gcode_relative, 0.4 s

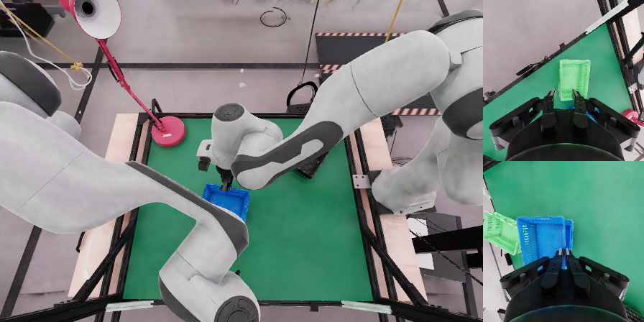R -11 71 145, -24 7 -97, 95 -17 -25, 6. L -293 86 192, 12 19 -97, 54 81 23, 35. Camera -256 13 922, 40 1 -92, 0 -100 -1

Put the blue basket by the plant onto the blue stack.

T1 G91 G1 X0.1 Y-0.3 Z0.2 A-0.2 B-0.1 C0.1 S0.5
T2 G91 G1 X0.5 Y0.7 Z0.8 A0.0 B0.0 C0.0 S35.2
